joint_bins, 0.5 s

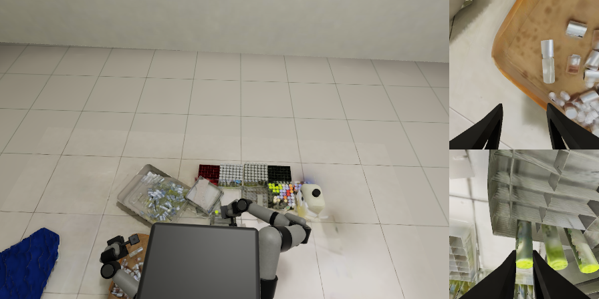R joints -32 36 -68 -100 -87 -33 -54, 366 -40 85, 25 6 -97, -21 98 0, 16. L joints 46 8 72 -124 -34 -29 -89, 141 485 123, 29 0 -96, -84 -49 -26, 45. Camera -159 -18 1471, 57 2 -82, 5 -100 2

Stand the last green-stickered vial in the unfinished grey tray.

130 127 128 130 126 129 129 27 128 128 128 128 128 128 128 126
